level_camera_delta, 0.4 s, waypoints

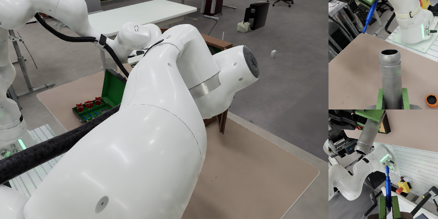R -51 427 618, -65 62 45, 24 72 -65, 5. L -44 505 731, 2 47 -88, -96 24 11, 22. Camera 720, 0 58 82, 100 0 0

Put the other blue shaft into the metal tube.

R497494503495507506495 L500500500500500500478
